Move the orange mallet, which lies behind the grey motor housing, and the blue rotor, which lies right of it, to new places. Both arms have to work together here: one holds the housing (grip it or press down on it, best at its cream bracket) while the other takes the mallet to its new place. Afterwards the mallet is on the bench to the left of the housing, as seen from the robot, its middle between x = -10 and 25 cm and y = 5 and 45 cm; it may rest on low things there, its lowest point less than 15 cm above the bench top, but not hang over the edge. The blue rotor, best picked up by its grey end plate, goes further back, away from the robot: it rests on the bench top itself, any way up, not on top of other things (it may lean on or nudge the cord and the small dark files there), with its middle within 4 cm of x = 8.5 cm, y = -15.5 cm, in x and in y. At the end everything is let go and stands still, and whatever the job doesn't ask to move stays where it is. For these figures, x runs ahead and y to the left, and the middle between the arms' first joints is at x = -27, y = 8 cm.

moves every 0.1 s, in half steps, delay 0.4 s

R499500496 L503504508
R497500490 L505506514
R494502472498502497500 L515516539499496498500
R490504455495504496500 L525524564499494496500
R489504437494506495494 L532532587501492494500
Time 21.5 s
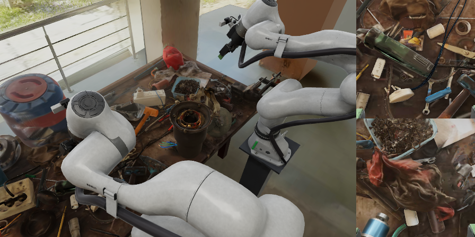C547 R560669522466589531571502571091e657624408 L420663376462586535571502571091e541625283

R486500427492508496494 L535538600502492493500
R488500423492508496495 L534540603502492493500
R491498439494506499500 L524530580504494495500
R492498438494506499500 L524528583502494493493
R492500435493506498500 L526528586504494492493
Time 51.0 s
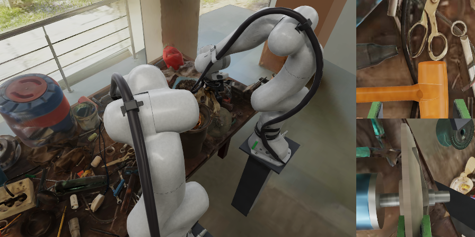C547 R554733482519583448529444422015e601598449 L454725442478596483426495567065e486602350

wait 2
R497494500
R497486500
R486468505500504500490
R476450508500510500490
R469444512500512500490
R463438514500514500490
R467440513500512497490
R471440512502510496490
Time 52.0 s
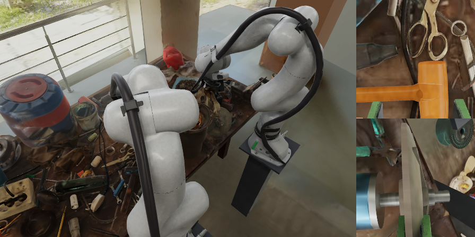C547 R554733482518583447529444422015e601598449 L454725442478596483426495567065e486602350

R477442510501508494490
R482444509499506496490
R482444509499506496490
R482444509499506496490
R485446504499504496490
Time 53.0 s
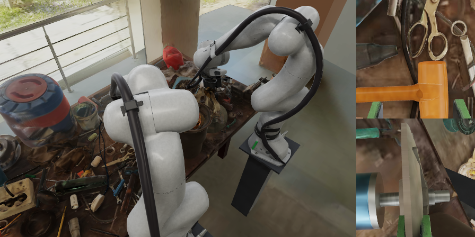C547 R547727487513585449525448419015e601598448 L454725442478596483426495567065e486602350

R508508491
R505510496
R502508499
R498506501
R497504502
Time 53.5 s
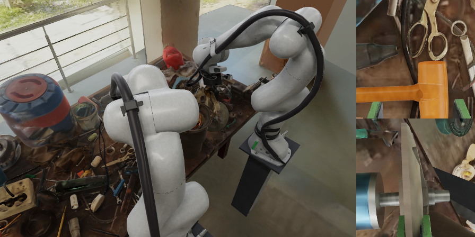C547 R549724484516583447524445420015e602598445 L454725442478596483426495567065e486602350

R497504502
R497504502
R498504504
R498504504
R500504503
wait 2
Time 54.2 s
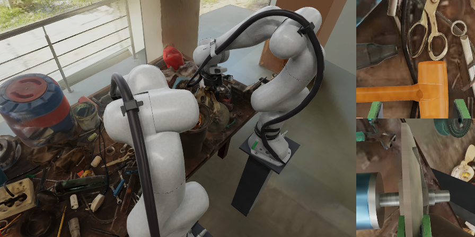C547 R550725484516583447524444420015e602598445 L454725442478596483426495567065e486602350

hold
hold
hold
hold
hold
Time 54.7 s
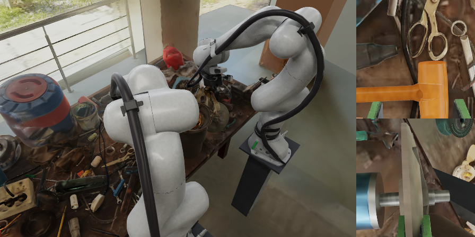C547 R550725484516583447524445420015e602598445 L454725442478596483426495567065e486602350

hold
R498498501500504500490
R497498502500508500490
R492498503500518500490
R488498504499530498490
R482498506499542498490
R482498509499550498490
R480498510499556498490
R480498510500558497490
R482496509500558497490
R482494509503558498490
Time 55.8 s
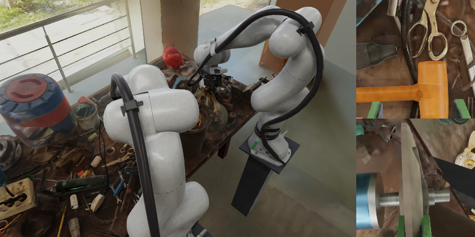C547 R547726484507583444513444418015e602598446 L454725442478596483426495567065e486602350

R483492511503560498490
R483492511502560496490
R486492511502560496490
R487492513502560496490
R484496515502560496490
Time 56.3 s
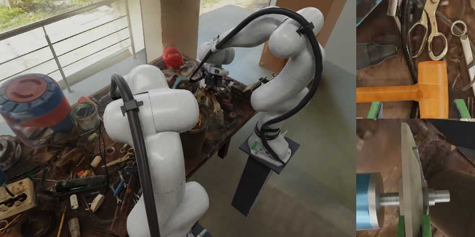C547 R542727486489582444487443419015e603598444 L454725442478596483426495567065e486602350

R481500518502560496490
R478508517502552496490
R479512516502542496490
R481514512502534496490
R485512509502528496490
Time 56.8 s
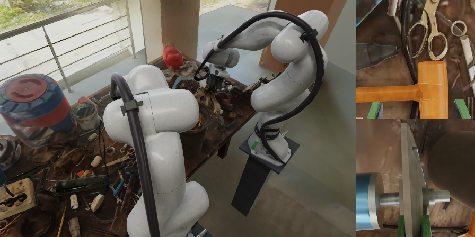C547 R538727487472582450462442428015e603599439 L454725442478596483426495567065e486602350

R486512508502522496490
R486512508500518497490
R486514508500516497490
R486510508499514498490
R489508509499514498490
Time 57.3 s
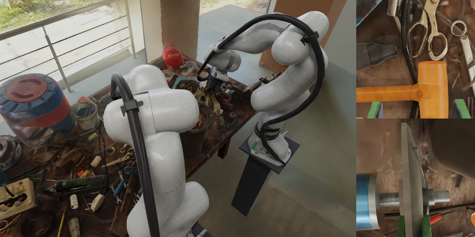C547 R536730488465583456450444434015e603599437 L454725442478596483426495567065e486602350

R489506509499512498490
R491504507499512498490
R491502507500510497490
R491500507502510499490
R491498507502510499490
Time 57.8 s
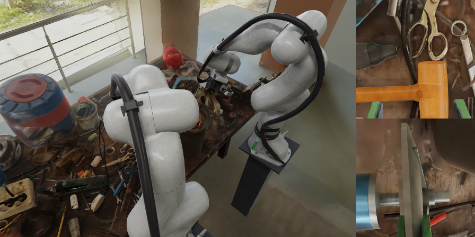C547 R535732489464583456448444435015e603599439 L454725442478596483426495567065e486602350

R491498507502510499490
R492498509502510499490
R493498508502508499490
R495498506502506499490
R499498506
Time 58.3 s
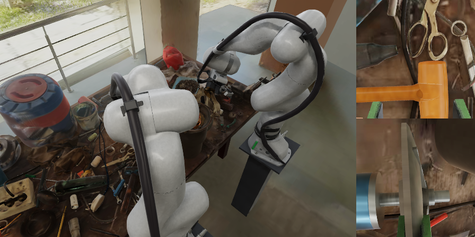C547 R535733489464583457448444436015e602599440 L454725442478596483426495567065e486602350

R501498504
R501498504
R502498503
R502498503
hold
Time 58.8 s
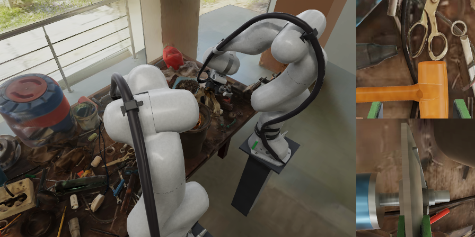C547 R534733489463583458445444438015e603599439 L454725442478596483426495567065e486602350

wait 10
R500500497497500500526
R500500497497500500526
R500500497497500500525
R507512489498498497516
R515528481496498495507
R518532481495500494500
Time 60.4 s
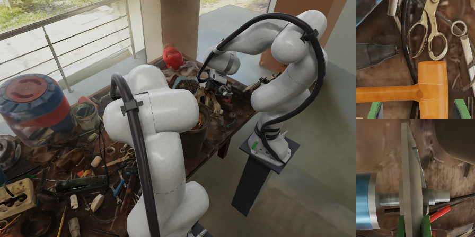C547 R533731491462583459445444438024e603599438 L454725442478596483426495567065e486602350

R516530485496500495500
R511524491
R504516499
R499508506
R499504508
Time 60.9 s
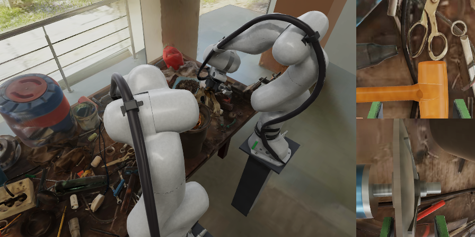C547 R534731489462583458446444438040e603599437 L454725442478596483426495567065e486602350

R498500507
R500492510
R503486510
R513464520
R521444530
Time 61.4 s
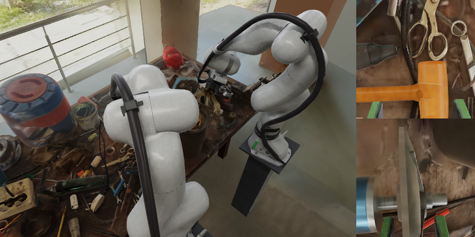C547 R534733489463583458445444438040e603599439 L454725442478596483426495567065e486602350

R533418543
R544400550
R548392552
R548392552
R539414538
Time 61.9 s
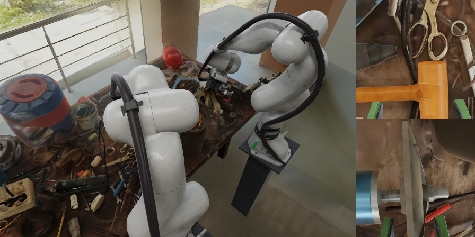C547 R536729492462583459445444438040e603599437 L454725442478596483426495567065e486602350

R532434525
R525458509496498495500
R517474499496498495500
R515480496496498495500
R514484495496500495500
